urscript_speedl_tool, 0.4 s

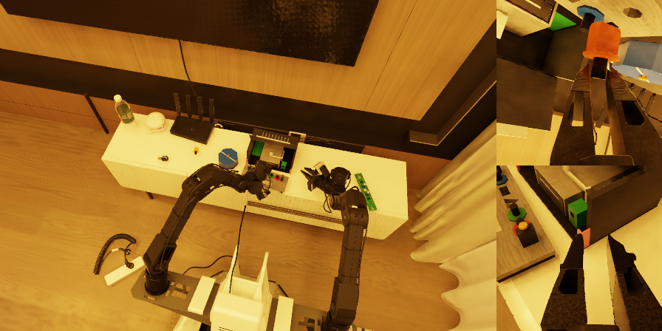R 257 1220 687, -61 32 73, 77 1 64, 15. L 24 1232 693, -4 66 75, -91 29 -30, 10. Camera 1320, 1 86 51, 100 -1 0

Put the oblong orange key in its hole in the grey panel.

speedl(in_tool([0.000, 0.000, 0.000, 0.00, 0.00, 0.00]), a=5) # right
rq_move(218) # right
speedl(in_tool([0.021, -0.056, 0.006, -0.05, -0.06, 0.32]), a=5) # left
rq_move(255) # left
